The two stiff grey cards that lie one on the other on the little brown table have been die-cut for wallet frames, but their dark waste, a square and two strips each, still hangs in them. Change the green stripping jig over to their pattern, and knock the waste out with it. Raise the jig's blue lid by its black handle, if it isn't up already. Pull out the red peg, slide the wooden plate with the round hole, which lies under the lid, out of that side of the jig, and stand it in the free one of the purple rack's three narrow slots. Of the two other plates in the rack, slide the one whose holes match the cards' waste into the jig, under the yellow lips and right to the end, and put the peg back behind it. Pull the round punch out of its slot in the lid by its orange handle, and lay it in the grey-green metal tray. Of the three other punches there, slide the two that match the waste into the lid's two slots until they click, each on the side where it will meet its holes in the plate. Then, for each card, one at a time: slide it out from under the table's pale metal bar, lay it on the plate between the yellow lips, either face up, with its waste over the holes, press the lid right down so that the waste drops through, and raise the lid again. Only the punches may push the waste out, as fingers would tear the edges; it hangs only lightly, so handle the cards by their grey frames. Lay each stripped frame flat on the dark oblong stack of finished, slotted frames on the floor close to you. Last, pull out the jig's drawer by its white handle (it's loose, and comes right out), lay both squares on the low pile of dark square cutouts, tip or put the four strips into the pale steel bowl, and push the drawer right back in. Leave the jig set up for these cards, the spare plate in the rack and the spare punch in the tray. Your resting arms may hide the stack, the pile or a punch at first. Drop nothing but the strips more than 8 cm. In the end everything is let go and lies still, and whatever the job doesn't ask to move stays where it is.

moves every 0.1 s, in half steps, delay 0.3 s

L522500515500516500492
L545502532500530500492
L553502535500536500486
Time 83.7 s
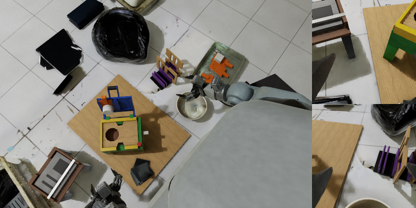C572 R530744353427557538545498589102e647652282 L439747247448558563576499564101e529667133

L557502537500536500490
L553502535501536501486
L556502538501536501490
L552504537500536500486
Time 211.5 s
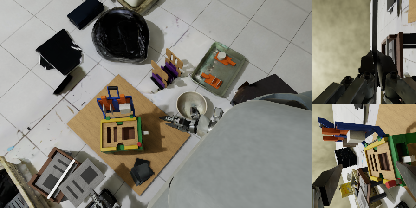C572 R508727304413540528539592489078e645646304 L431745237451501587500600499006e456664136

L519498563498526504495
L515494556501524504495
L518496556500524503495
L522500564497526503495
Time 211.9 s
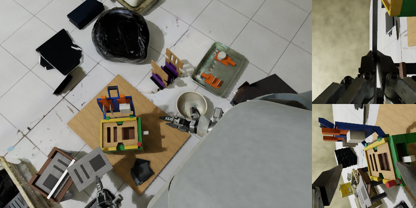C572 R508727304413540528539592489078e645646304 L436745251469501595498600499006e453664139

L518496559500524503495
L518496559501524501495
L522500564500528503495
L517496558501524504495
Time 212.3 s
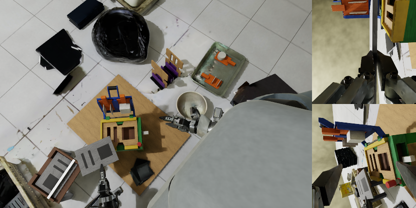C572 R508727304413540528539592489078e645646304 L441744263487501599497600499006e449666144

L514496557500522503495
L522500558499524501495
L514496546500518503495e493516525
L515504532500512503495e502518520
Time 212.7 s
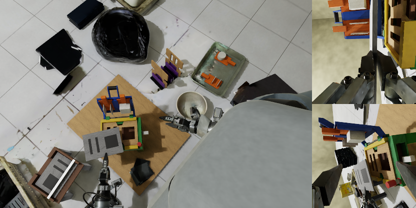C572 R508727304413540528539592489078e645646304 L446745274506502600495600498006e446669150

L520510525501510501495
L517508519501508501495
L514508509
L514512504
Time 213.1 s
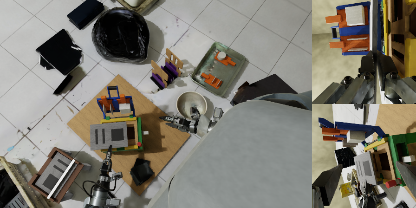C572 R508727304413540528539592489078e645646304 L451746282517502599494600499006e444672154

L518510502
L517510501
L513508499
L514508501
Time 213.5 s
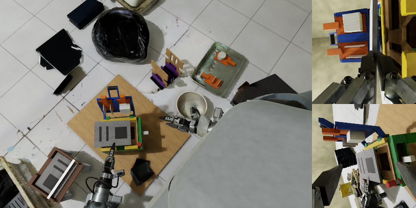C572 R508727304413540528539592489078e645646304 L453748284518502598493600499006e445674156

L514508501
L511506501
L507502499
hold
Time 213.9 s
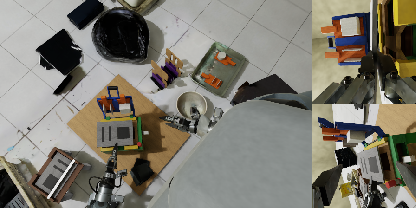C572 R508727304413540528539592489078e645646304 L456750284518502598493600499006e446675157

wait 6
L505504503
L512508505500500497495
L512512505
L507518502
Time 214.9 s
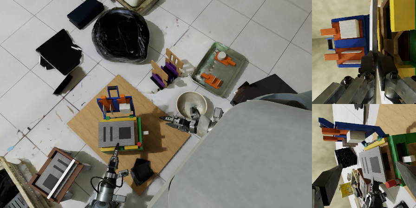C572 R508727304413540528539592489078e645646304 L457750284519502598493600499006e447676157

L501518499
L500518497
L499518499
L500512500
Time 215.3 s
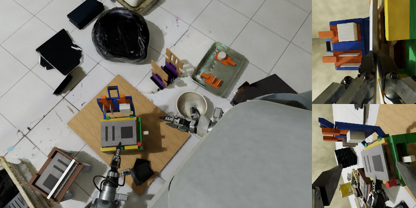C572 R508727304413540528539592489078e645646304 L459753285519501598494600500006e448678159

L503506500
L508504500
L507504502499498496495
L504504499496498490495
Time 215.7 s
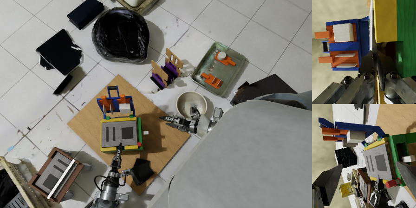C572 R508727304413540528539592489078e645646304 L459755285519502598494600499006e449680160

L500502500495500488495
L497502500496500493495
L494502500
L496500501
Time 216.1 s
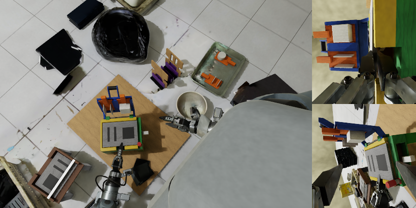C572 R508727304413540528539592489078e645646304 L460756285518502598500600498006e449680160

L496500501
L496500501
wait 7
L500498500500500500514
L499494499500500500508
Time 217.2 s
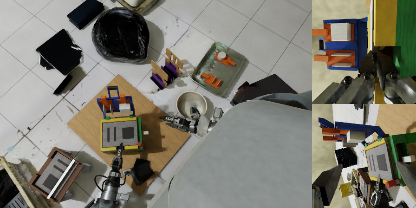C572 R508727304413540528539592489078e645646304 L460756285518503598501600497006e449679160

L500496500500500500505
hold
hold
hold
L498500483
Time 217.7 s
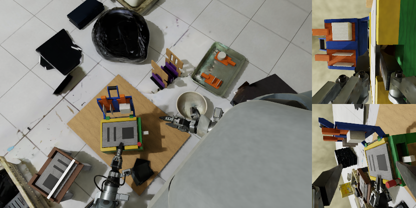C572 R508727304413540528539592489078e645646304 L459755285518503598501600497013e449678159

L496498466
L495492459
L496486463
L497474473
L498468477
L499462496496498501500
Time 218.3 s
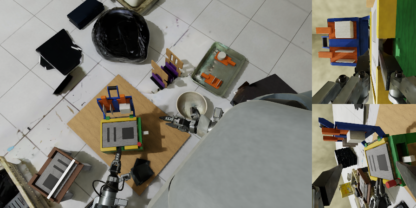C572 R508727304413540528539592489078e645646304 L458753278518503598501600497013e448675155

L499460511493496504500
L502432541490494507509
L502416562484492509509
L504398577485490508507
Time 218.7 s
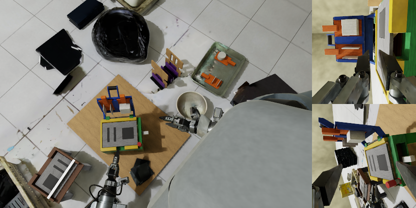C572 R508727304413540528539592489078e645646304 L457747277516507598499600493013e445668150

L503398581485488508500
L505406584483490505510
L504408585481488503509
L501412591480488502506e493526534
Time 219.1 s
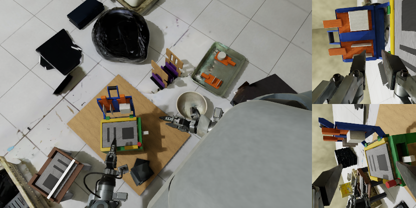C572 R508727304413540528539592489078e645646304 L455733290506523597494597477022e441661147

L505416595479490497500e491546556
L498430588482490498511
L497446578485492498511
L498462564486494496508
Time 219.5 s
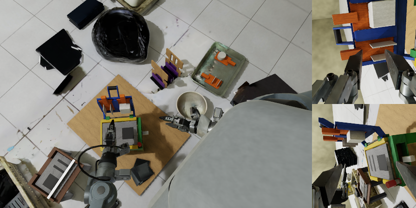C572 R508727304413540528539592489078e645646304 L454719308497542591496591458031e438663154

L496470544492496497500
L495482537492498497500
L497492535489498497500
L494488535493498498500
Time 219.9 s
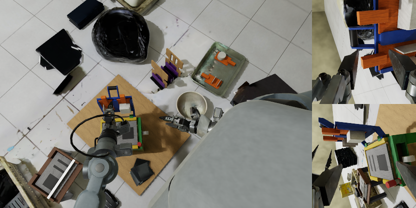C572 R508727304413540528539592489078e645646304 L454711320494551586501586449042e435671168

L493492528493498498500
L493496522493498498500
L493494519496498498500
L495496515
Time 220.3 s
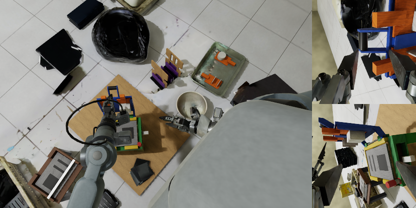C572 R508727304413540528539592489078e645646304 L454710326495558582503582443042e433673177

L496498514496498498500
L496498514495498497500
L495496515
L495498510
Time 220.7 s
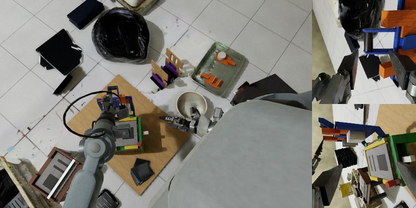C572 R508727304413540528539592489078e645646304 L454709330495560580505580440042e432674182

hold
hold
hold
hold
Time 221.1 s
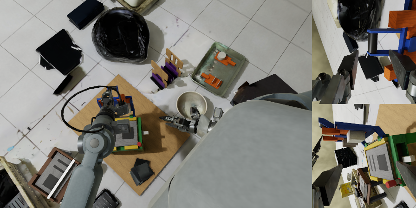C572 R508727304413540528539592489078e645646304 L453708331495561579506579439042e432675186

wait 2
L501512513499500501500
L500520524
L500518518
L498516515
L499514517
L502514517
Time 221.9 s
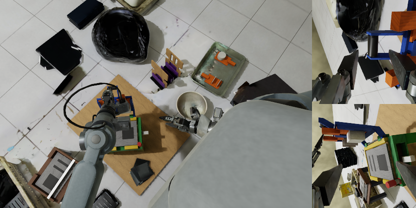C572 R508727304413540528539592489078e645646304 L453711335495562579506579439042e433676189

L499512514
L500508508
L500506508
L502508511
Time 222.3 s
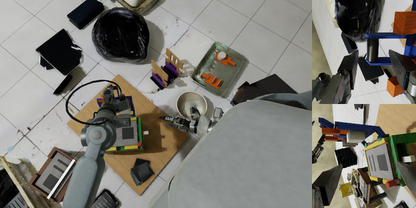C572 R508727304413540528539592489078e645646304 L453714338495561579506579439042e433677191

L501510513499500501500
L500508508
L501504504500500500460
L500504500500500500460
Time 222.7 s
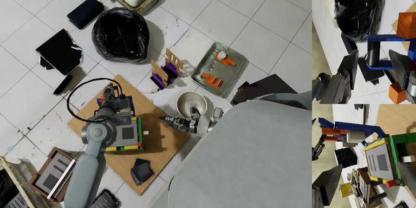C572 R508727304413540528539592489078e645646304 L453715340494562578505579438042e434677193

L500502500500500500471
L503502500500502500484
L503502500500502500484
L501502499500500500484
